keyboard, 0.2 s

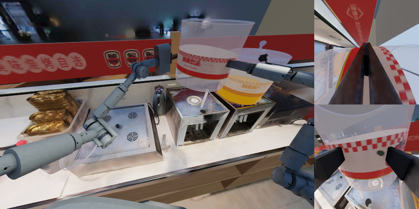R 351 159 502, -63 1 78, 76 21 61, 85. L 135 171 719, 79 -4 61, -3 -100 -2, 0. Base. Head 9 38. Camera 755, -1 62 79, 100 1 0

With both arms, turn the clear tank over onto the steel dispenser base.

R> x1 L> d1
